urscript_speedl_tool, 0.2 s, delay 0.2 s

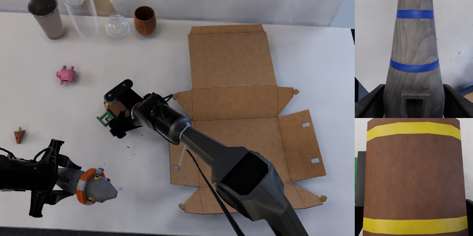R -120 824 407, -33 87 36, 75 1 66, 93. L -236 734 197, 45 88 17, 23 -30 93, 54. Camera 857, 2 90 44, 100 -2 0

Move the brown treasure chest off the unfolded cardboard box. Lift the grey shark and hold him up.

speedl(in_tool([-0.008, 0.000, -0.121, 0.00, 0.00, 0.00]), a=5) # right
rq_move(14) # right
speedl(in_tool([0.000, 0.000, 0.000, 0.00, 0.00, 0.00]), a=5) # left
rq_move(159) # left
